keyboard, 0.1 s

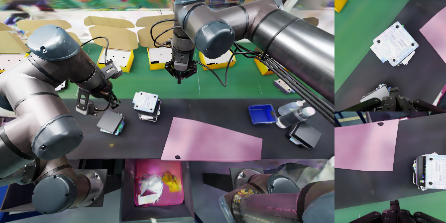R 51 503 361, -2 99 -11, -98 0 18, 0. L -208 507 255, 8 99 6, 57 0 -82, 0. Camera 750, 0 92 39, 100 0 0

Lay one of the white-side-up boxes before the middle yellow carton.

R> a5 f2 w1 x1 L> d3 f2 s1 q2 x1
